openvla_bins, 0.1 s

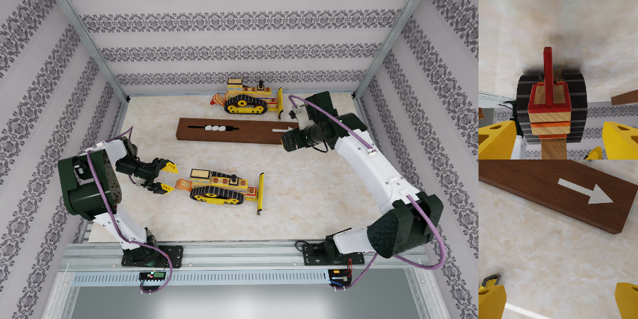R 201 -71 779, -16 1 99, 94 -31 16, 77. L -246 76 851, 78 34 52, 9 -89 45, 61. Camera 848, -1 -49 -87

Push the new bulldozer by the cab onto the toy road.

128 128 128 128 128 128 213 119 129 127 130 123 141 168
